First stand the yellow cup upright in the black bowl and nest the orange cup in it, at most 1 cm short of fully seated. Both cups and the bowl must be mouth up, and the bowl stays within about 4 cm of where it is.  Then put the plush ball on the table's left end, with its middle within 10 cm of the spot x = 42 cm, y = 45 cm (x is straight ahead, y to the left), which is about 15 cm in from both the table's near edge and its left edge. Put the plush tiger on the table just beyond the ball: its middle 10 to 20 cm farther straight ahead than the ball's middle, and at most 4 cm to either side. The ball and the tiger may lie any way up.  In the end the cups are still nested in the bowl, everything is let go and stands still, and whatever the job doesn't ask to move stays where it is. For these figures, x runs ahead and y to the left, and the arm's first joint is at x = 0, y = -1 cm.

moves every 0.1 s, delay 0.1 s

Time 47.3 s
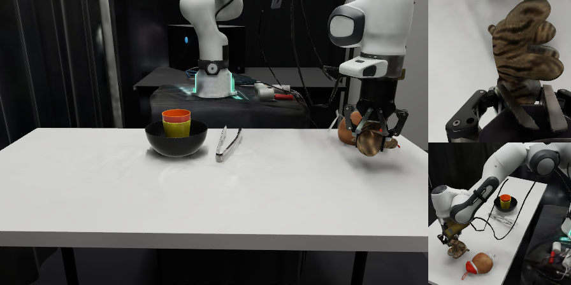C520 R594580455500600500591500459051e536460545

R509511501
R504510500
R502511499
R502509499
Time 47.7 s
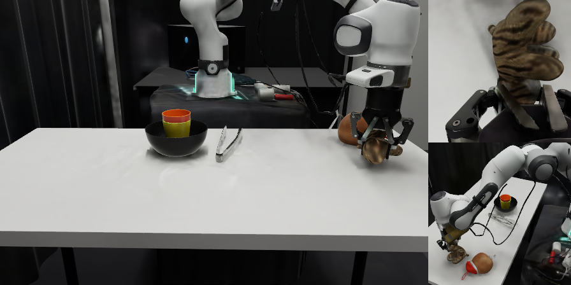C520 R596585456500600500591500459051e538464544

R502505500
R501504500
R500506499
R500508499
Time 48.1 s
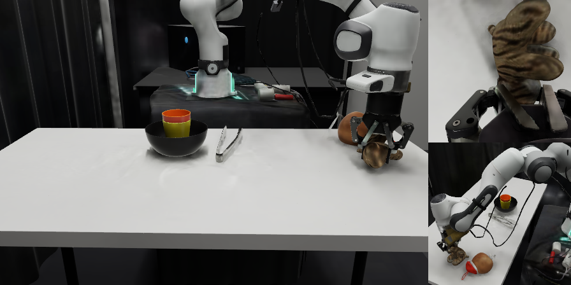C520 R596587456500600501591500459051e539466544

R500506499
R500502499
R500501499
R500501499499500500535
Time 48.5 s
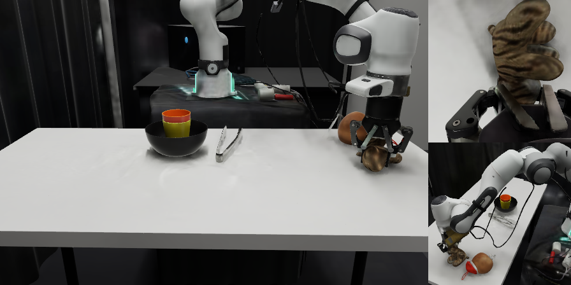C520 R596589456500600500591500459051e539467544

R500501499499500500535
R500501500499500500535
R500500500500500500527
R500500500500500500519
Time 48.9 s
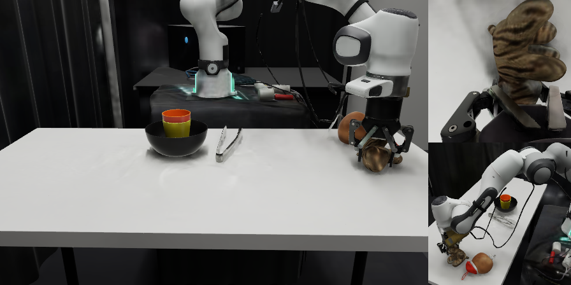C520 R597589456500600500591500459071e539467544

R500500500500500500511
hold
hold
hold
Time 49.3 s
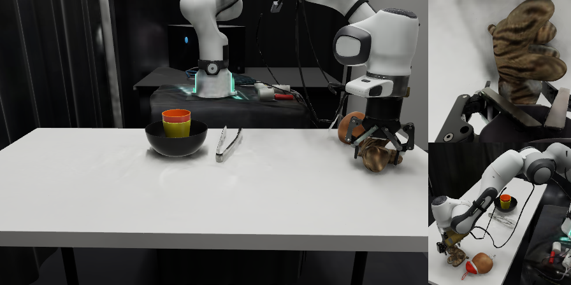C520 R597589455500600499591500459086e538465544

R500485500
R500470500
R499453502
R499448502
R499448502
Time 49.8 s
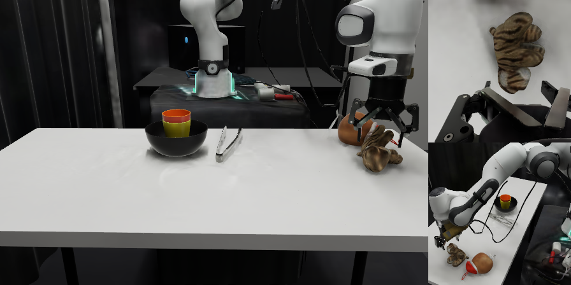C520 R597572455500600499591499459086e536458547

R500447502
R499470502
R499493501
R500509500
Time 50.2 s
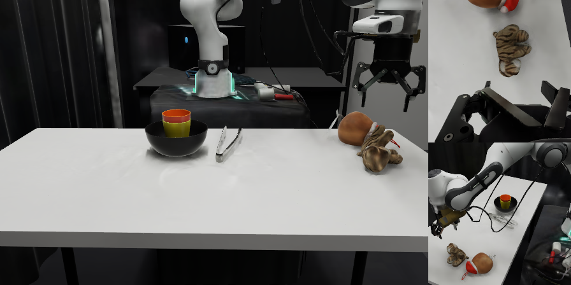C520 R596558456500600500591500459086e534451550

R501504498
R501497499
hold
hold
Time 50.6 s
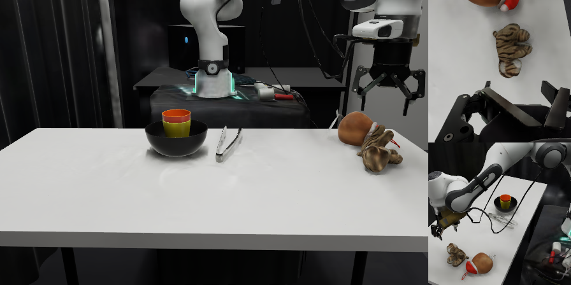C520 R597559455500600500591500459086e534452550

hold
hold
hold
hold
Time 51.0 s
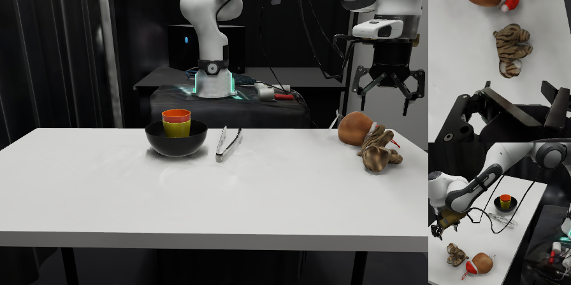C520 R597559456500600499591500459086e535452550

hold
hold
hold
hold
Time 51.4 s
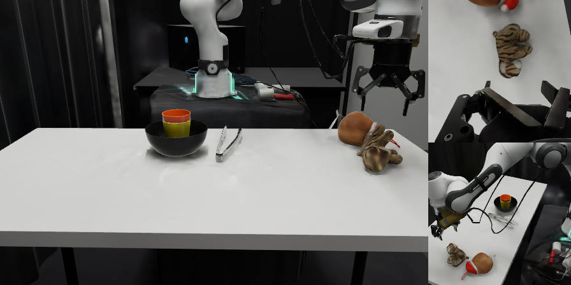C520 R597559455500600499591500459086e535452550

hold
hold
hold
hold
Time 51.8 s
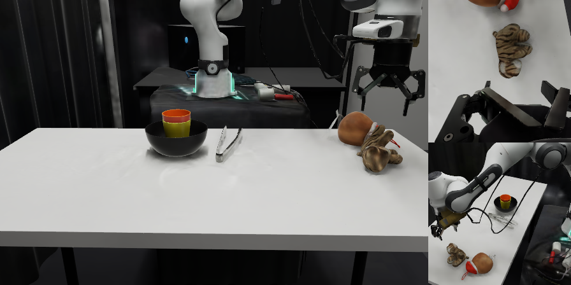C520 R597559455500600499591500459086e535452550

done
